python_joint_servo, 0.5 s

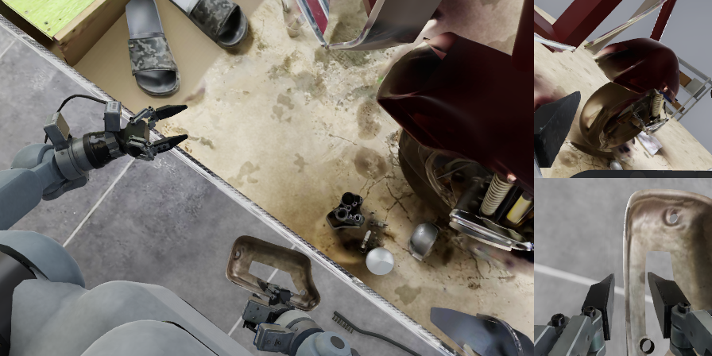R joints -56 53 -48 95 -26 -17 -20, 151 38 193, 11 56 -82, 91 28 31, 29. L joints 92 -50 -24 -67 -83 -17 74, 317 318 421, 79 -60 14, -53 -53 66, 101. Camera 150 13 1499, 15 11 -98, 59 -80 0
right.servo_j([-0.977, 0.917, -0.839, 1.659, -0.457, -0.304, -0.342])
right.gripper.move(0.029)
left.servo_j([1.612, -0.871, -0.421, -1.168, -1.443, -0.293, 1.292])
left.gripper.move(0.101)

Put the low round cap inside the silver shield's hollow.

right.servo_j([-0.964, 0.825, -0.816, 1.778, -0.423, -0.338, -0.395])
right.gripper.move(0.030)
